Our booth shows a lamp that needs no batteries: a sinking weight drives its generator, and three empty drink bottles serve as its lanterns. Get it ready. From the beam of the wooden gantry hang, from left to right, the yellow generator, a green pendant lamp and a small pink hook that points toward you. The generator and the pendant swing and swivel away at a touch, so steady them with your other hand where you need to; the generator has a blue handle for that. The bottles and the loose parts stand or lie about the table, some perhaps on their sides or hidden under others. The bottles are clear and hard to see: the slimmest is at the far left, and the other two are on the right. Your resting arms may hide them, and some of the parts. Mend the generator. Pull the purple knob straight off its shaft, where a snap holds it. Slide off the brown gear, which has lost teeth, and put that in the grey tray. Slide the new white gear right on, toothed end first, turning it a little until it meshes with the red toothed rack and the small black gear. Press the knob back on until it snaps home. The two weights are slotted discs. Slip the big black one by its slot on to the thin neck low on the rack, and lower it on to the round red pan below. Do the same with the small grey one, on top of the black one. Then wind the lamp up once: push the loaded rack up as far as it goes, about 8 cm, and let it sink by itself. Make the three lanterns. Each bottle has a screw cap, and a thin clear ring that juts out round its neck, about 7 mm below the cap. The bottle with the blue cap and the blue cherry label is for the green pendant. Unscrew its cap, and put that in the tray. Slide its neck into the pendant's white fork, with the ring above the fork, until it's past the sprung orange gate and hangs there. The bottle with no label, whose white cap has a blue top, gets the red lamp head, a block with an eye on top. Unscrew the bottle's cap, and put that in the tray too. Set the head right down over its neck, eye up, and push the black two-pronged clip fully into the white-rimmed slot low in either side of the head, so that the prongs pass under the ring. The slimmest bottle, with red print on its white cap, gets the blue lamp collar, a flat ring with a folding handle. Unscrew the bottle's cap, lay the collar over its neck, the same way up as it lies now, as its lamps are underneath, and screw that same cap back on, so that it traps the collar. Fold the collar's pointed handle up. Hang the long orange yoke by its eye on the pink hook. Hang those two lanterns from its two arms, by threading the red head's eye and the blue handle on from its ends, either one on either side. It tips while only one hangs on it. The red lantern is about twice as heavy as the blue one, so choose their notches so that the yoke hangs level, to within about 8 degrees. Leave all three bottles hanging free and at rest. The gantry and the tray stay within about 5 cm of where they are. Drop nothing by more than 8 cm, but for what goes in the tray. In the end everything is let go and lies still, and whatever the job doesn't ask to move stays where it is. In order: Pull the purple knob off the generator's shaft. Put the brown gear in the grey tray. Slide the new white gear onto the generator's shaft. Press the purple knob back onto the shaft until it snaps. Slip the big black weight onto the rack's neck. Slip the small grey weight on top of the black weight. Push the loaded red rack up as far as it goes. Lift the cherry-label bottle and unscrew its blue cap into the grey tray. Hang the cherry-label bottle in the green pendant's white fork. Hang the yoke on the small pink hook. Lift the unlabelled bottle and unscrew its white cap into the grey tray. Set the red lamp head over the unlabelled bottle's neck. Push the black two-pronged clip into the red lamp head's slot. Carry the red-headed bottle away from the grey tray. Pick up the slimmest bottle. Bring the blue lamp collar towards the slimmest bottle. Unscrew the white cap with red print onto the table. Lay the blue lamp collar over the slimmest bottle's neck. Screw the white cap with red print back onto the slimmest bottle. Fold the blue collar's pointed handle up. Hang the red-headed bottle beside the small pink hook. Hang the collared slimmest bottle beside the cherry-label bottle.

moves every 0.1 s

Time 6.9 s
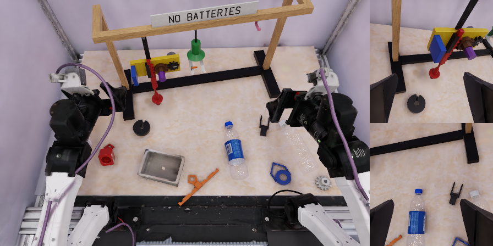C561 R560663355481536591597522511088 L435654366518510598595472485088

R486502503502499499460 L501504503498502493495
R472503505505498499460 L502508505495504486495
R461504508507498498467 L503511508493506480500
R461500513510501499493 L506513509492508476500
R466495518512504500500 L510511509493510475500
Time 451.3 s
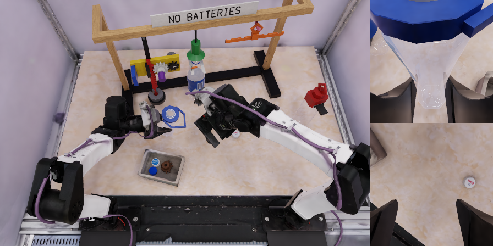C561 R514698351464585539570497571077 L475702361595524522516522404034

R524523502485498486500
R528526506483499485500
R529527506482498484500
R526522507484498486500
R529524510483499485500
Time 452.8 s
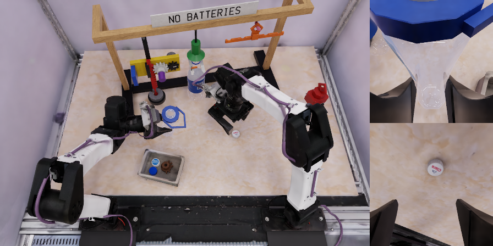C561 R533716367494599509571498570077 L475702361595524522516522404034

R514506497491500493500
R515507497491500493500
R513505496492500493500
R511504494492499494500
R509502492493499494500
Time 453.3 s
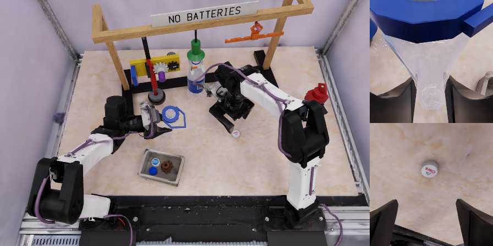C561 R534718369496600507571498570077 L475702361595524522516522404034

R509501492494499495500
R508502492494500495500
R508502492494500496500
R507502492494500496500
R506501493495500497500
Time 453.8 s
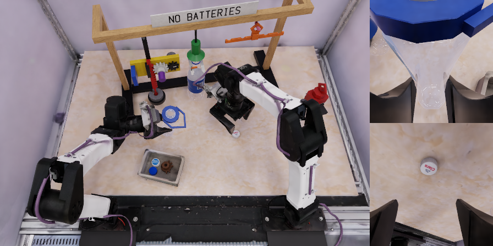C561 R536718368499600504571498571077 L475702361595524522516522404034

R505500495497500498500
R503499497
hold
hold
hold
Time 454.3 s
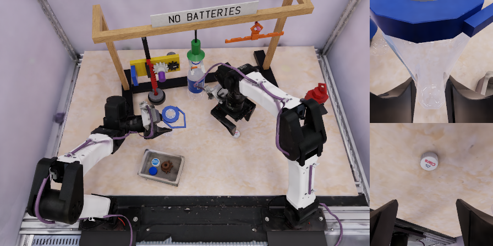C561 R537718367501600501571499571077 L475702361595524522516522404034

hold
R500514501500500500471
R500526502500500500471
R501532501500500500479
R501536501
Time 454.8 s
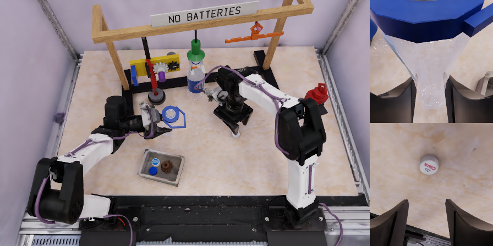C561 R537723366501600500571499571048 L475702361595524522516522404034

R500534502
R499530503
R499526503
R500523502
R500520501
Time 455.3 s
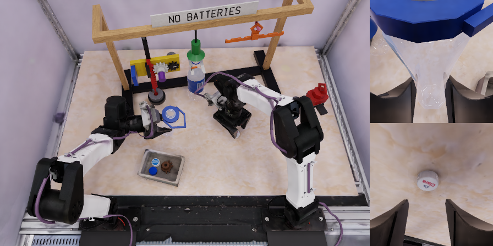C561 R537730367501600501571499571048 L475702361595524522516522404034

R500520500
R500519499
R501519498
R501519498
R501515497
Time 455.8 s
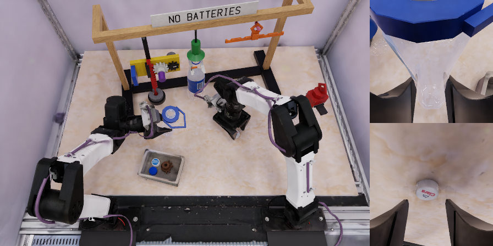C561 R537734367501600501571499571048 L475702361595524522516522404034

R501512498
R501510497
R502509497
R502509496
R502509496
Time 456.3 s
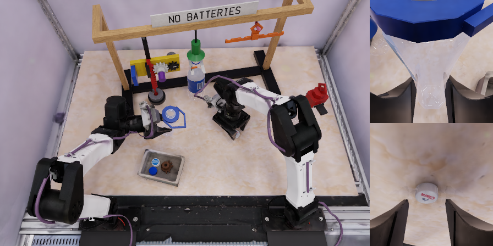C561 R537735367501600502571498571048 L475702361595524522516522404034

R502508497
R501505499
R500503500
hold
hold
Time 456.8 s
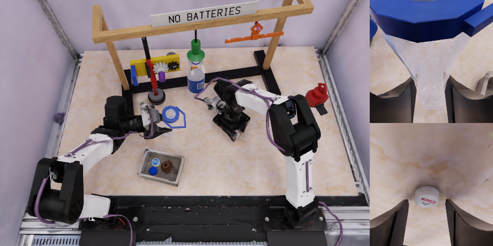C561 R537737367501600501571499571048 L475702361595524522516522404034

hold
hold
R500499499500500500460
R500499499500500500460
R500499499500500500464
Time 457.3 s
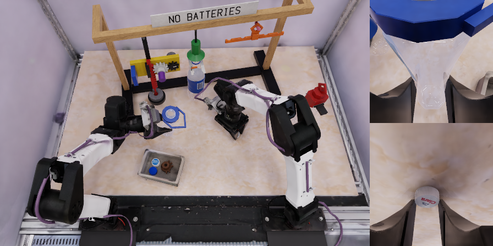C561 R537737367501600501571499571029 L475702361595524522516522404034

R500499499500500500472
R500499499500500500472
R500499499500500500472
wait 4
R501485499 L504499500502496500490
R501469499 L508497501504492500490
R501460500 L509497502505489499490
